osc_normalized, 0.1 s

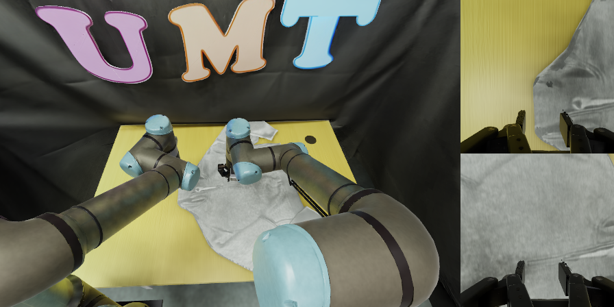R 487 -62 112, 3 2 -100, 5 100 2, 44. L 500 179 117, 2 0 -100, 0 -100 0, 44. Camera 15 -21 901, 61 -3 -79, -4 -100 1

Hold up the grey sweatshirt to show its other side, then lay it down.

[-0.025, 0.003, 0.003, -0.003, -0.002, -0.047, 0.00, 0.026, 0.001, 0.000, 0.000, -0.001, -0.008, 0.00]
